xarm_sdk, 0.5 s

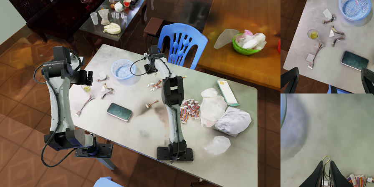R 543 -78 71, 38 16 -91, 42 -91 2, 12. L 274 274 311, 49 0 -87, -1 -100 0, 98. Camera -187 -35 956, 52 2 -85, 5 -100 1
right.set_servo_cartesian([542.9, -78.4, 71.4, 178.8, -24.1, 25.2])
right.set_gripper_position(105)
left.set_servo_cartesian([273.9, 273.8, 310.6, 180.0, -29.1, -0.4])
left.set_gripper_position(850)

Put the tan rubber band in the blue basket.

right.set_servo_cartesian([553.1, -10.6, 87.7, 179.0, -30.4, 22.0])
right.set_gripper_position(84)
left.set_servo_cartesian([274.0, 273.8, 310.7, 179.9, -29.1, -0.4])
